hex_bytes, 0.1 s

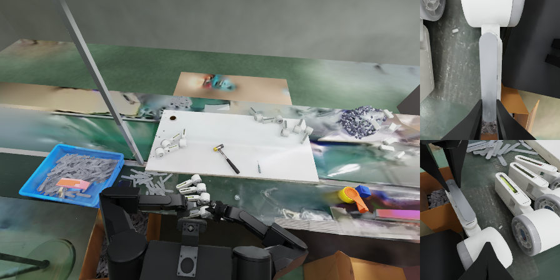R 1 1124 379, -79 52 32, 37 0 93, 0. L -118 1124 363, 14 99 2, 16 -1 -99, 14. Camera 1167, 1 78 62, 100 -2 0

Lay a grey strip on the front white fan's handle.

7FD801803800800800FFF805806812800800800E5F
